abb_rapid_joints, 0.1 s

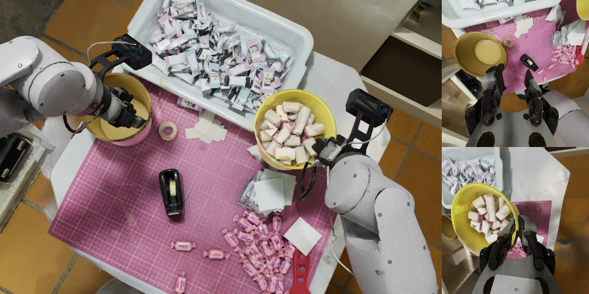R joints -31 -65 37 -87 -31 45 65, 549 -78 218, 47 24 -85, 5 -97 -24, 5. L joints 28 -22 -30 -105 -1 20 -68, 420 281 239, 20 -24 -95, -21 -96 20, 40. Camera 288 20 1014, 20 10 -98, 46 -89 0
T_ROB_R: MoveAbsJ [-31.1,-65.2,36.7,-86.7,-31.0,45.0,65.2], vmax, fine, tool0;
T_ROB_R: g_MoveTo 5.4;
T_ROB_L: MoveAbsJ [28.2,-22.3,-29.6,-105.4,-0.5,20.1,-67.8], vmax, fine, tool0;
T_ROB_L: g_MoveTo 39.6;

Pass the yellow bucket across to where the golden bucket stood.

T_ROB_R: MoveAbsJ [-29.7,-66.5,38.4,-80.8,-31.3,45.2,64.6], vmax, fine, tool0;
T_ROB_R: g_MoveTo 0.0;
T_ROB_L: MoveAbsJ [29.7,-20.7,-29.3,-102.5,-0.9,16.6,-66.3], vmax, fine, tool0;
T_ROB_L: g_MoveTo 40.5;
